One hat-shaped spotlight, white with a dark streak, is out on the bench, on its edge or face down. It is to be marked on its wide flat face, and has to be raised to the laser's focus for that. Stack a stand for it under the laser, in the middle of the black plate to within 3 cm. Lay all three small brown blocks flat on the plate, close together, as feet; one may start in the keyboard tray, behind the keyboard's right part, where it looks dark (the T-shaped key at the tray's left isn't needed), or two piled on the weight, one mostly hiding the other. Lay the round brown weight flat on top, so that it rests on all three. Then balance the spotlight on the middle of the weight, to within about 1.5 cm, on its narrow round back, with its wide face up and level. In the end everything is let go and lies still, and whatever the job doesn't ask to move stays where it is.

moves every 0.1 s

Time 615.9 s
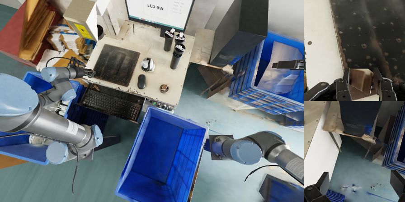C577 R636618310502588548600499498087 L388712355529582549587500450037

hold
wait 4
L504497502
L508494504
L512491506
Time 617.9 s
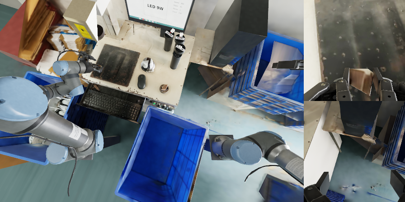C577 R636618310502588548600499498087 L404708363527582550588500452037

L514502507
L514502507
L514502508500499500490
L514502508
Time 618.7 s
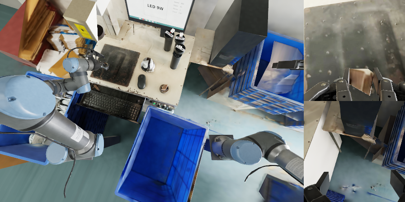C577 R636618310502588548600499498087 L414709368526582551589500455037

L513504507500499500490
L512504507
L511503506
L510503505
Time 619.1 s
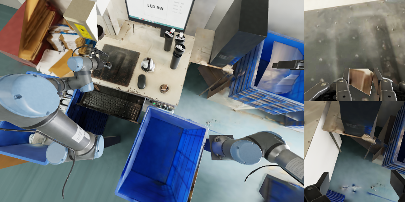C577 R636618310502588548600499498087 L418710371525582552590500456037

L509503504500499500490
L508503504
L507503504
L506503504
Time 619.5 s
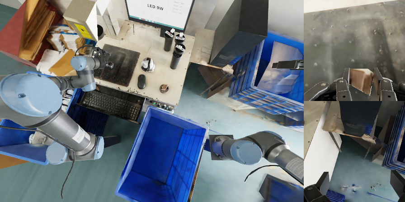C577 R636618310502588548600499498087 L421711372525582552590500456037

L505503503
L503504501
L502505500
L501506500
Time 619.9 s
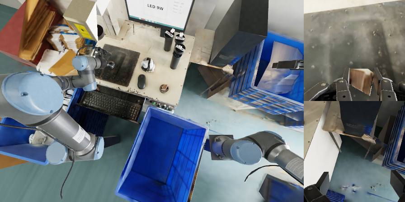C577 R636618310502588548600499498087 L422711373525582552590500456037

L501506500
L500506500
L501505500
L501505500
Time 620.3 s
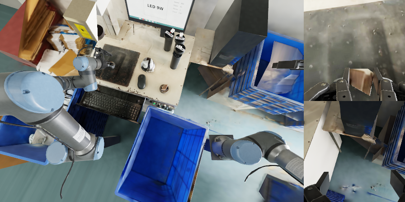C577 R636618310502588548600499498087 L423713373525582552590500456037

L501505500
L500504500
L500504500
L500504500
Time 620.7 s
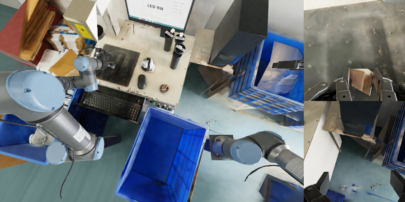C577 R636618310502588548600499498087 L423714373525582552590500456037

L500504500
L501504500
L501504501
L501504501
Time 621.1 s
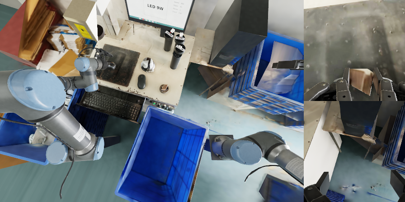C577 R636618310502588548600499498087 L423715373525582552590500456037

L500504500500499500490
L500504500
L500504500
L500503499499500500514
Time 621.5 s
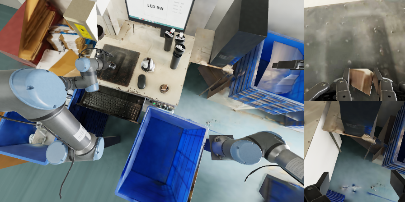C577 R636618310502588548600499498087 L423716373524582552590500457037

L500502500500500500514
L500501499500500500514
L500500500500500500510
L500502499
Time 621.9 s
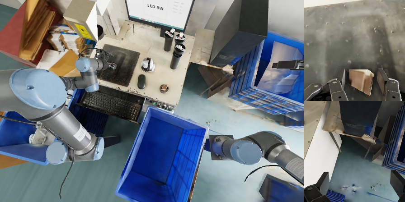C577 R636618310502588548600499498087 L423716373524582552590500457051

hold
hold
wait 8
L501494500
L501488499
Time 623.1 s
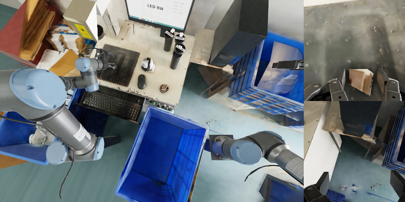C577 R636618310502588548600499498087 L423715373524582551590500457051

L501483499
L501482499
L501487500
L506491498
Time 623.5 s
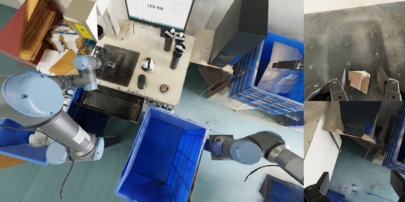C577 R636618310502588548600499498087 L424710373524582552590500457051

L510494495
L513493492
L513493492
L513494492
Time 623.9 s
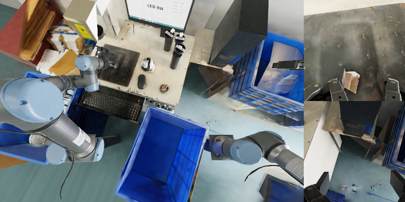C577 R636618310502588548600499498087 L428708371524582552590500457051

L514494491
L513495491
L510496493
L510497494500500500509
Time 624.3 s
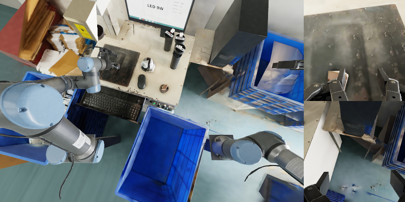C577 R636618310502588548600499498087 L432707368524582552590500457051

L512497493500501500509
L514497492500501500508
L514497491
L514497491
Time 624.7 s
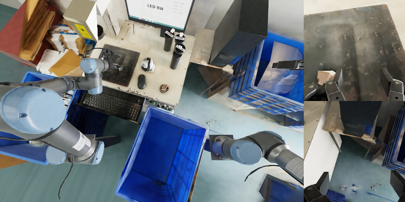C577 R636618310502588548600499498087 L438706365525582551590500456059

L514497491
L514497492
L514497492
L509497495
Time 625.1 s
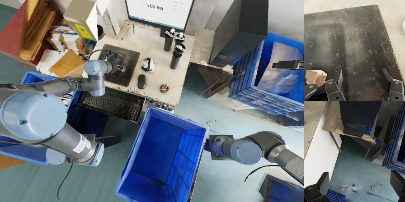C577 R636618310502588548600499498087 L443706362525582551590500456059

L509497494500500500505
L510498493500500500505
L514498491500500500505
L514498492
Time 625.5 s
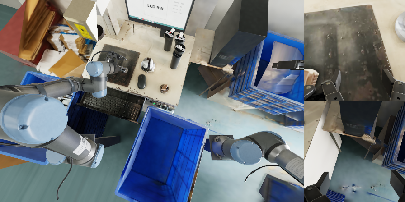C577 R636618310502588548600499498087 L447705360525582551590500456064

L514496492
L514496492
L514497492
L514498491
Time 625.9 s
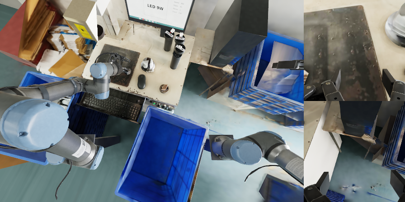C577 R636618310502588548600499498087 L452705357525582551590500456064

L509498494
L509497494501500500505
L510497494501500500505
L514497492500500500505
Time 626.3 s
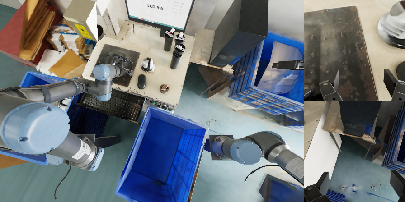C577 R636618310502588548600499498087 L456704355525582552590500456069

L514497492
L514497492
L514497492
L514497492
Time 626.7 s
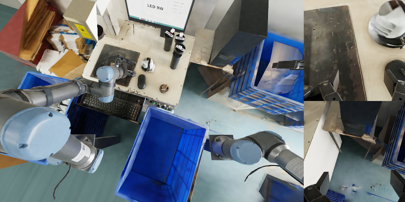C577 R636618310502588548600499498087 L461704352525582551590500456069

L514496492
L509497495
L509497495501501500505
L511497494501501500505
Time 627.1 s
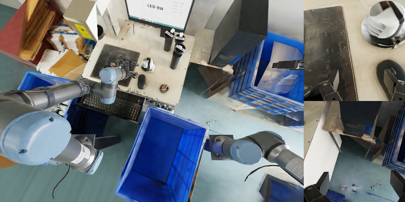C577 R636618310502588548600499498087 L465703349525582551590500456072

L514497492500501500505
L514498492
L514497493
L514497492
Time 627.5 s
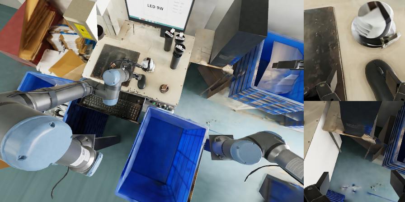C577 R636618310502588548600499498087 L470702346525582551590500455075

L514497492
L514497492
L509497495
L509498495500500500505
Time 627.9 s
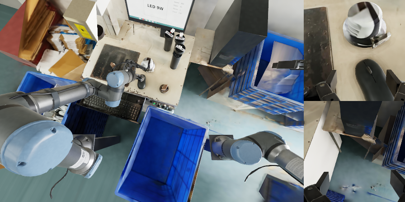C577 R636618310502588548600499498087 L475702344525582551590500455075

L511498494500500500505
L515497492501500500505
L514498492
L514498492
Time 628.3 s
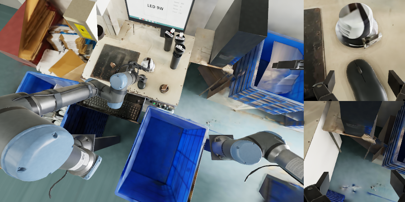C577 R636618310502588548600499498087 L479701341525582552590500455080

L514498492
L514498492
L513498492
L509499495
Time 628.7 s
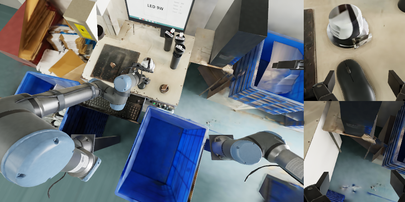C577 R636618310502588548600499498087 L484700338525582552590500455080

L509500495
L511499494499500500505
L514499492499500500505
L514498492
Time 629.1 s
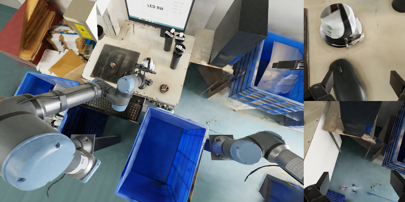C577 R636618310502588548600499498087 L489700336525582551590500455084

L514498492
L514498491
L513499492
L514498492
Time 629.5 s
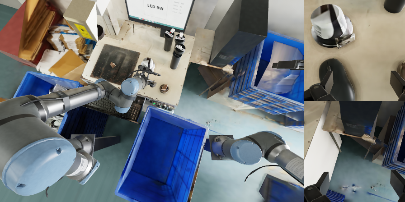C577 R636618310502588548600499498087 L494699333525582551590500455085

L509499495
L509499494
L510499494
L514499492500501500500
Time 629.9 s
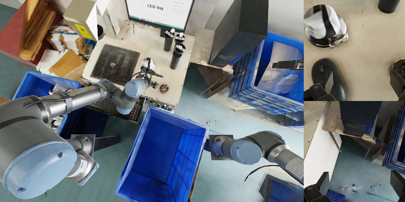C577 R636618310502588548600499498087 L498699331526582551589500455085

L514498492
L514499492
L514498492
L514499492
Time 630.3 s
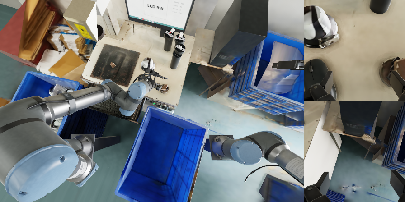C577 R636618310502588548600499498087 L503698328526582551589500455085

L514498492
L509499495
L509499495
L510499494
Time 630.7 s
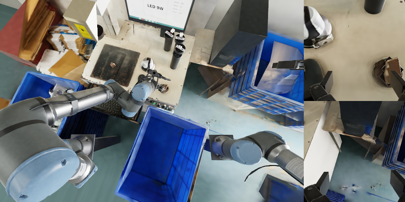C577 R636618310502588548600499498087 L507697325526582551589500455085

L514499491
L512499492
L511499493
L510499494
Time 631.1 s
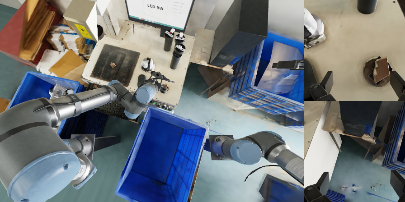C577 R636618310502588548600499498087 L511697323526582551589500455085

L510499495
L509499495
L507499496
L506500496
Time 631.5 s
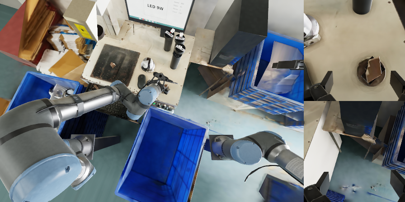C577 R636618310502588548600499498087 L514696321526582551589500455085

L505500497
L505500497
L504499497
L504500497
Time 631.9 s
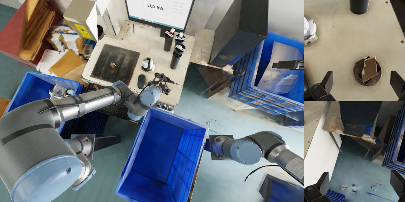C577 R636618310502588548600499498087 L516696320526582551589500455085

L504500498
L504500498
L504499498
L503500498
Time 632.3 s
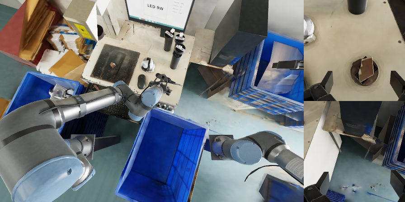C577 R636618310502588548600499498087 L518696319526582551589500455085

L503500498
L502500498
L502499498
L502500499
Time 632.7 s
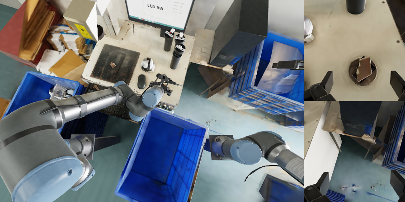C577 R636618310502588548600499498087 L519696318526582551589500455085

L503500499
L503500499
L502500498
L502500498
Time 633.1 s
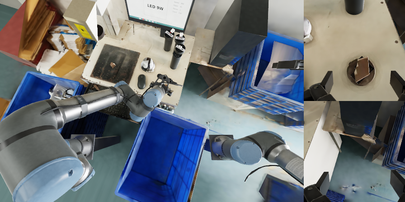C577 R636618310502588548600499498087 L520696318526582551589500455085

L502500499
L502500499
L502500499
hold
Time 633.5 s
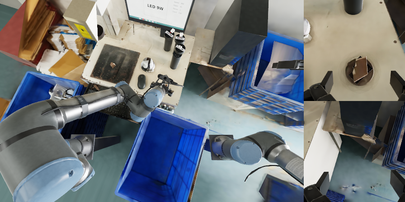C577 R636618310502588548600499498087 L520696318526582551589500455085

hold
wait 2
L501505502500500500492
L502510503500500500492
L503513505500500500474
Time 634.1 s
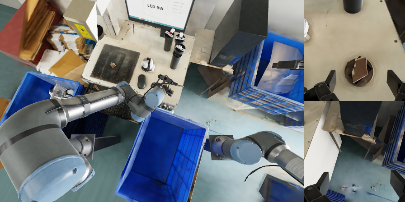C577 R636618310502588548600499498087 L521698318526582551589500455077

L502513506500500500481
L502513506500499500482
L501510504
L502508504
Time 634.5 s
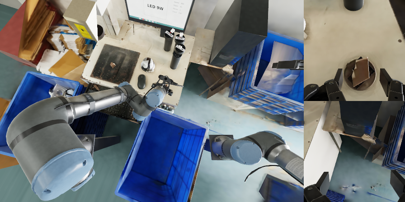C577 R636618310502588548600499498087 L522703320525582551590500455058

L502508503
L502509504
L501508504
L501507504
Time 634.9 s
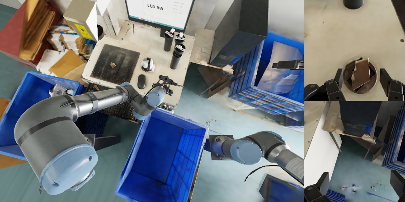C577 R636618310502588548600499498087 L522706321525582551590500456058

L501507503
L501505502
L501504502
L501504502
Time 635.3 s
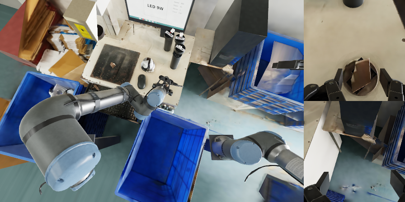C577 R636618310502588548600499498087 L523708321525582551590500456058

L501503502
L500502502
L500501502
hold
